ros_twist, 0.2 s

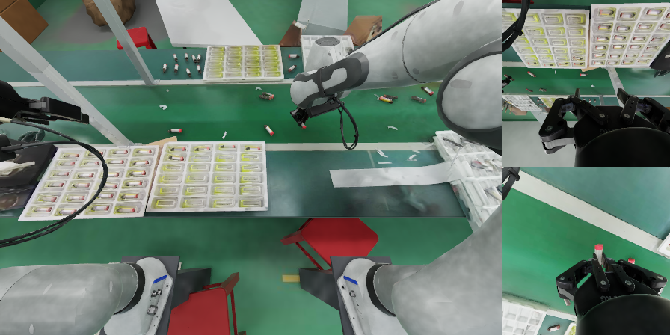R 615 -214 68, 0 -1 -100, -38 93 -1, 14. L 348 424 393, 46 1 -89, -1 100 1, 88. Camera 63 -2 708, 45 2 -89, 0 -100 -2

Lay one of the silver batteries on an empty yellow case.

right_twist: {linear: {x: -0.077, y: 0.120, z: 0.009}, angular: {x: 0.03, y: -0.01, z: 0.57}}
right_gripper: {position: 0.000}
left_twist: {linear: {x: 0.000, y: 0.000, z: 0.000}, angular: {x: 0.00, y: 0.00, z: 0.00}}
left_gripper: {position: 0.088}
